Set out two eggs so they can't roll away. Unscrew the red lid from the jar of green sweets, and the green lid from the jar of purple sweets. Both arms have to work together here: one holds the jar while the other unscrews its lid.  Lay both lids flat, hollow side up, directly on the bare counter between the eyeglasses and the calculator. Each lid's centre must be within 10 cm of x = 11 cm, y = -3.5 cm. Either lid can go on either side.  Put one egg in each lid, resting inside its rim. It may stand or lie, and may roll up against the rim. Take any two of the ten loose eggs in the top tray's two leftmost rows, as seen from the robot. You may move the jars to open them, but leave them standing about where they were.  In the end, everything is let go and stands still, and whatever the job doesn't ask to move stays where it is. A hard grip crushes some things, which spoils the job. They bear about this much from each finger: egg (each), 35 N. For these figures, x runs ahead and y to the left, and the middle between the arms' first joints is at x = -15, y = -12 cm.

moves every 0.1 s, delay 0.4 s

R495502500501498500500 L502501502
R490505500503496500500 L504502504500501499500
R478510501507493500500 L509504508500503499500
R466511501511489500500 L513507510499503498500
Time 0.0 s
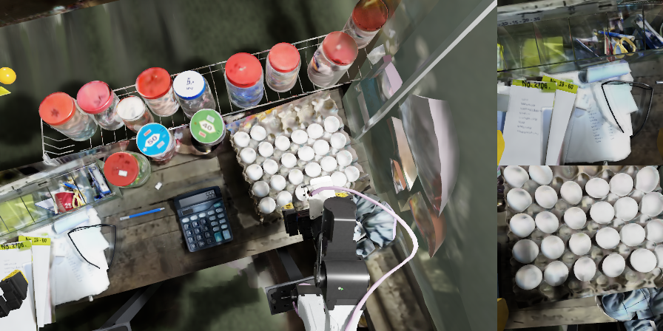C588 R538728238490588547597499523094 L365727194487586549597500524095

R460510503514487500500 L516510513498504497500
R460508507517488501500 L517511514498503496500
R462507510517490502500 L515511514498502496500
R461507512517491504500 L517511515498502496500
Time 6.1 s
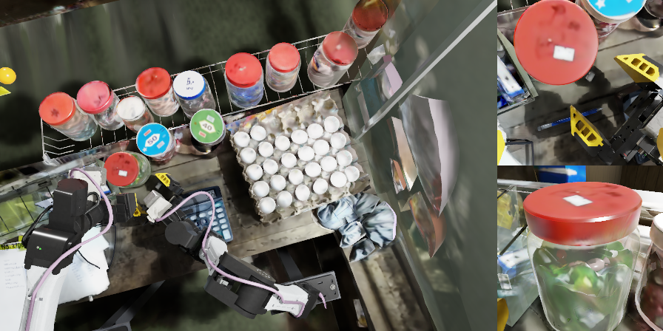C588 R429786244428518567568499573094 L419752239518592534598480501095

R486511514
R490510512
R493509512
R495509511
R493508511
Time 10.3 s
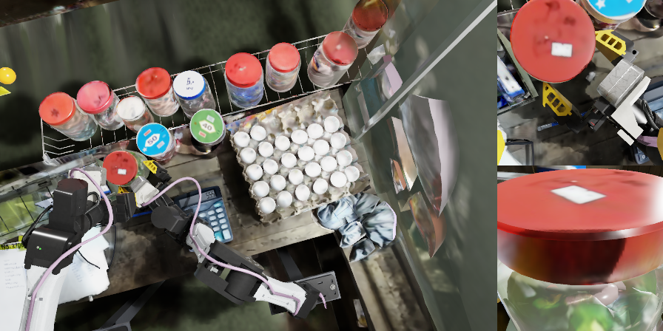C588 R420790253428520567568498573092 L419752239518592534598480501095

R507466488520500499490
R507468490518500500490
R507469491517501501490
R506470493515501502490
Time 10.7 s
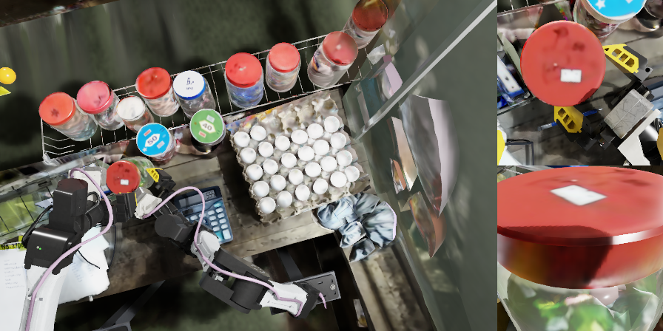C588 R424788247429520567565482574091 L419752239518592535598480501095

R507471493515502502490
R507472493515502502490
R507472494514502502490
R506473497511502503490
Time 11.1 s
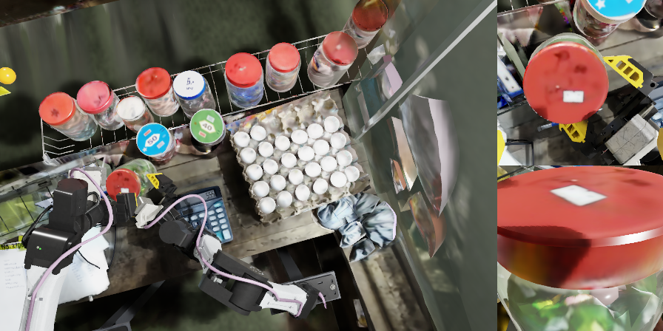C588 R425787244428517567562471573091 L419752239518592535598480501095

R504473499509503505490
R504473500507503505490
R504473501506503506490
R504473501506503506490
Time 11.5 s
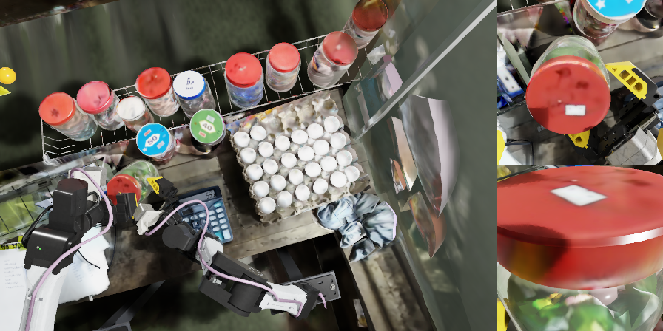C588 R426787242427514567559462572091 L419752239518592535598480501095

R504474501505503506490
R502474502505502507490
R500475502504502507490
R497475501504500508490
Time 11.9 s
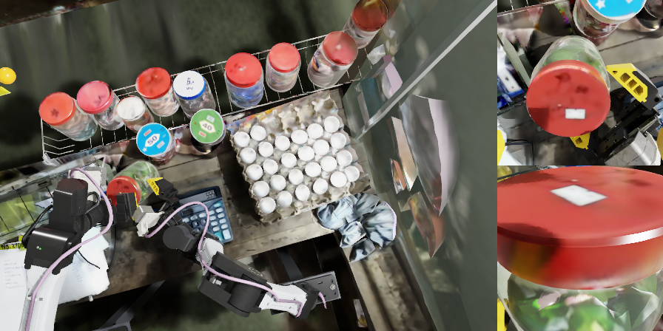C588 R426787241427513567558460571091 L419752239518592535598480501095

R496475501503500508490
R496477500503499508490
R496481499502499507490
R496488499502499505490
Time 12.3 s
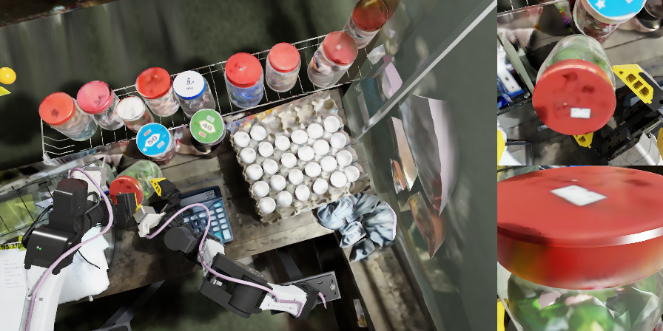C588 R428786242430513570560458568091 L419752239518592535598480501095

R497495499
R497499500
R498501500
R498501500
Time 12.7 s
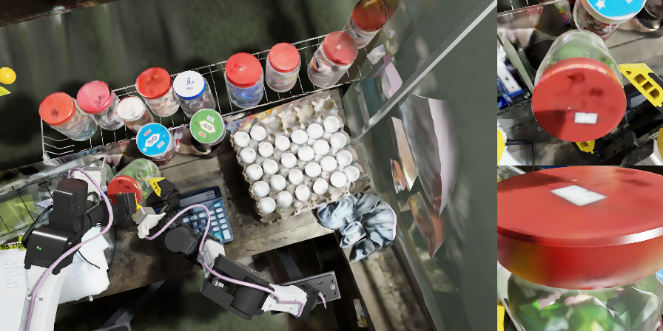C588 R428781242429507570562460567091 L419752239518592535598480501095

R498502501
R498502501
R499502501
R500504500
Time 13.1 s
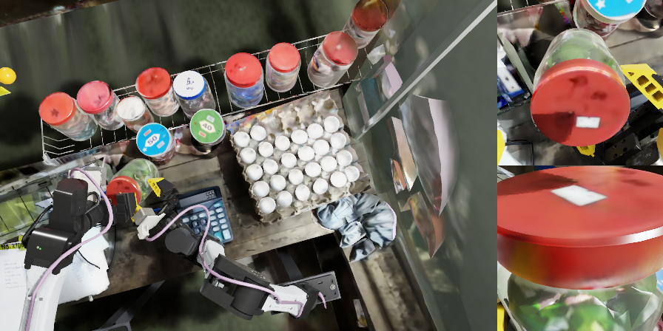C588 R427780242429505570563460567091 L419752239518592535598480501095

R500505500
R500505500
R500505500
R500505500
R500505500 L501503505
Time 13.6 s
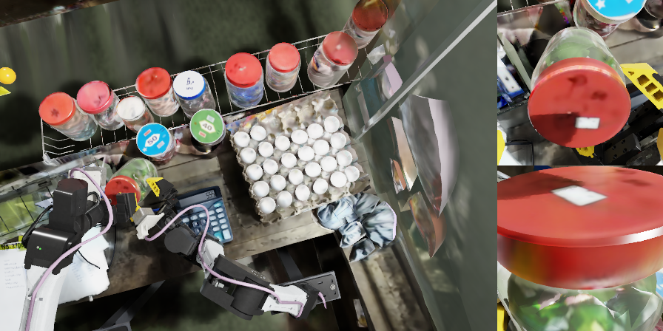C588 R427779242429505570563460567091 L419752239518592535598480501095

R500505500 L501506511
R500505500 L502513521500499501500
R500505500 L503517528
R500505500 L501514522
R500504500 L501515516
R500505500 L501515510
R500504500 L501514510
R500504500 L501518504
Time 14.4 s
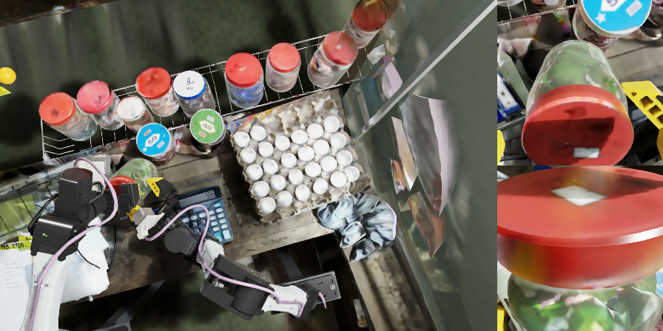C588 R427779242429505570563460567091 L421756245518592534598481501095

R500503500 L501520497
R500502500 L500517494
L501507493
L500499493
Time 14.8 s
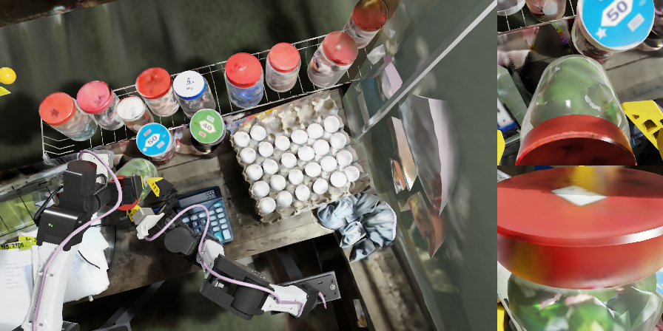C588 R427779242429505570563460567091 L421759249518592536598481501095

L500496490
L499491490503499501500
L499486491504499500500
L499486492504499500500
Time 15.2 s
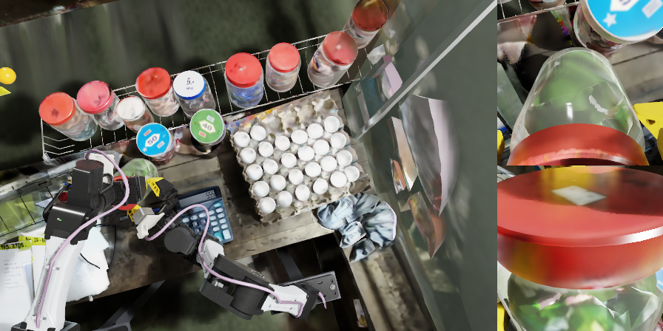C588 R427780242429506570563460567091 L422767248517593532598482501095

L498488492503499500500
L498489493
L498489495
L498489495
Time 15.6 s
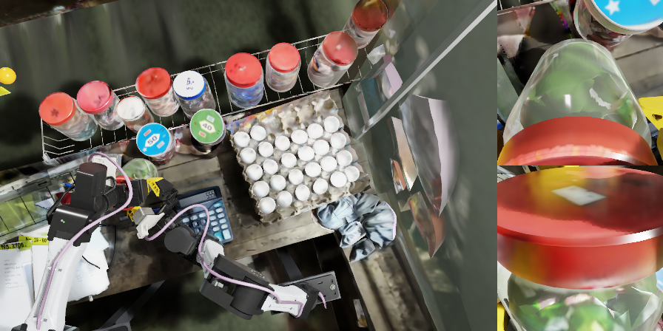C588 R427780242429506570563460567091 L422768246517593532598482501095

L498489494
L498490495
L499493497
hold
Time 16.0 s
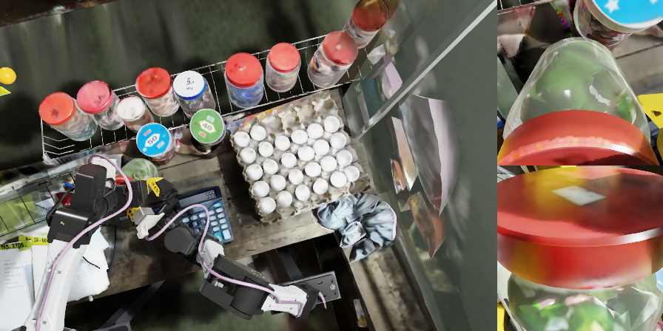C588 R427780242429506570563460567091 L422768246516593533598482501095

L500503500
L500504500
L500503500
L500503500
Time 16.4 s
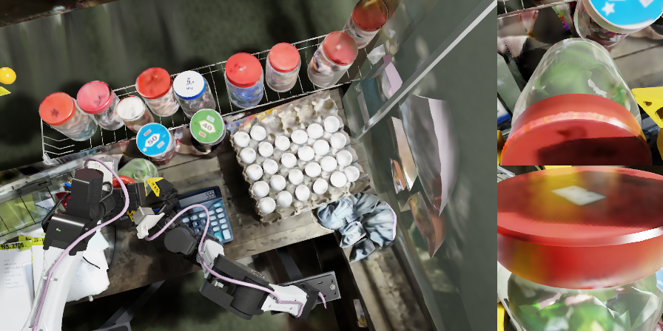C588 R427780242429506570563460567091 L422764245516592535598482502095

L500503500
L500503500
L500503500
L501502500
L500502500
L500502500
L500502500
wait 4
L500501500500500500460
L500501501500500500460
L502501500500500499460
L502501500500501499460
L502501500500501499460
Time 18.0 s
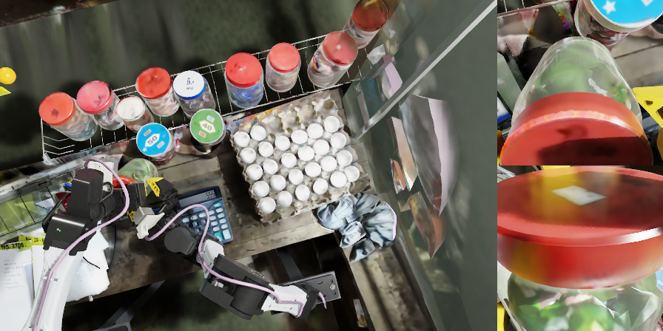C588 R427780242429506570563460567091 L421765244516592535598483502092

L500501500499493496490
L499501500497485493490
L498501500496478490490
R501498500 L498499500496472488490
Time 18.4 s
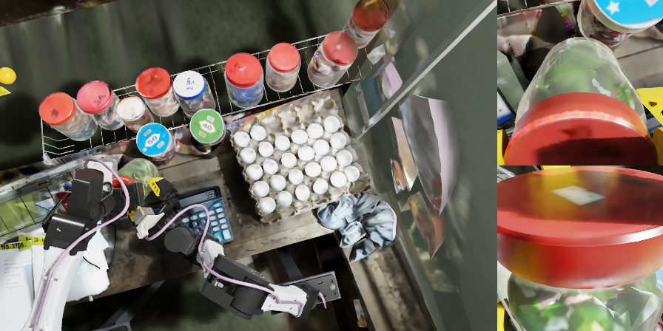C588 R427780242429506570563460567091 L421765244515592535599483502089

R501498500 L497500499495469486490
R501497500 L497499499495467486490
R501496500 L497499498495466486490
R500495500 L497498498495467486490
R500495499 L497498497495466486490
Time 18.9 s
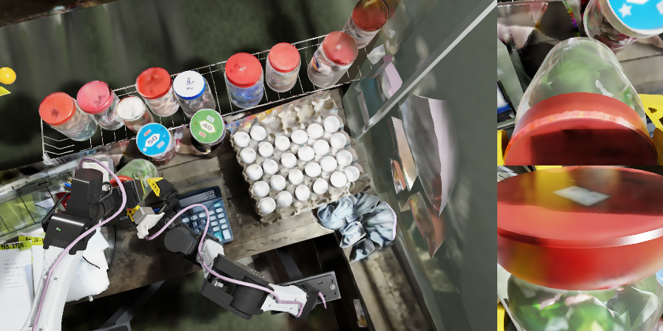C588 R427781242429507570562461568091 L420766244515593534596478517089

R500496499 L497498496495466486490
R500496499 L497499496494466486490
R499496499 L497499495494466486490
R499497499 L497500495494465485490
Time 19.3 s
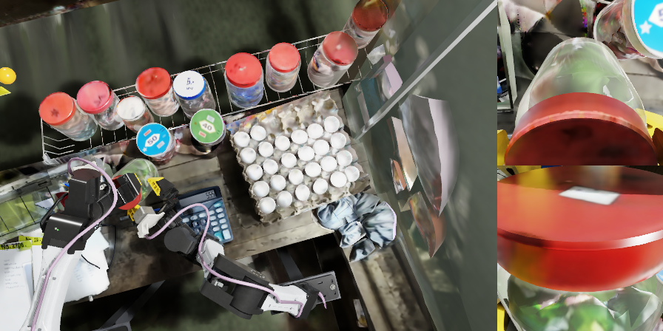C588 R427781242429507570563462568091 L420766244515592535586470542089

R499497498 L497500494493465485490
R499497498 L498500494493465485490
R499498498 L498501493493465486490
R498498497 L498501493493465486490
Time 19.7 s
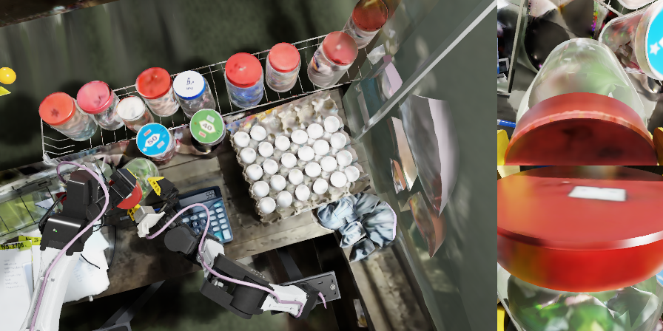C588 R427781243429507570563461567091 L419766244516592536566463565089

R498498497 L498501492493464485490
R498499497 L498502492492465486490
R498499497 L499502492492465486490
R497499496 L498499491493470488490
